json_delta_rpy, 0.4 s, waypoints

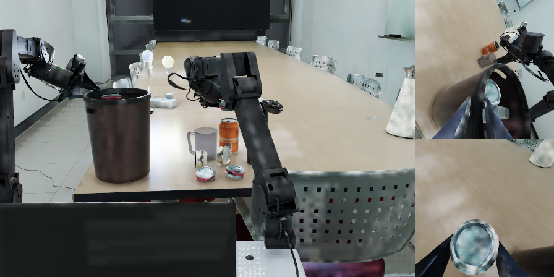R 580 -212 167, 67 -51 -55, -60 -80 2, 53. L 438 190 244, 37 -80 -46, -41 -59 70, 19. Camera -854 -151 488, 96 0 -29, 0 -100 -1

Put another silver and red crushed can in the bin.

{"right": {"position": {"x": -62.2, "y": 90.9, "z": 59.1}, "rotation": {"roll": 1.6, "pitch": 1.6, "yaw": 23.9}, "grip": 0.52}, "left": {"rotation": {"roll": 0.0, "pitch": 0.0, "yaw": 0.1}, "grip": 0.16}}
